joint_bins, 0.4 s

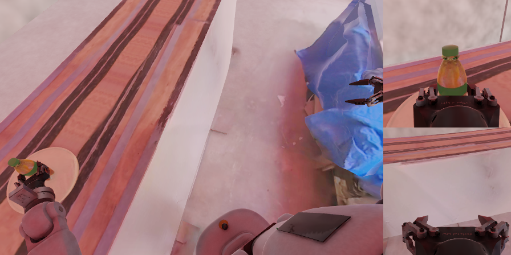R joints -131 37 109 91 38 -22 -75, 292 -596 210, 71 37 -60, 46 -89 0, 102. L joints 46 -32 -12 -68 -59 16 -8, 712 619 102, 91 24 -35, 24 -97 -5, 57. Camera 198 205 800, 42 -26 -87, -52 -85 0

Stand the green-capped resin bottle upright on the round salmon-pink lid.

128 128 128 128 128 128 128 255 128 127 128 129 129 125 128 43
